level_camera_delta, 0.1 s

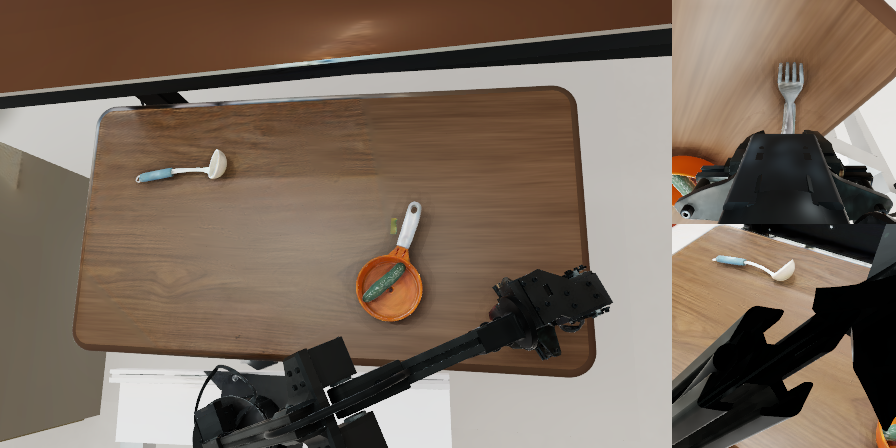R 91 663 1, -32 93 -19, 52 0 -86, 33. Camera 711, -18 96 20, 98 19 0

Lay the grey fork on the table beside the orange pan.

R500507496498501501501
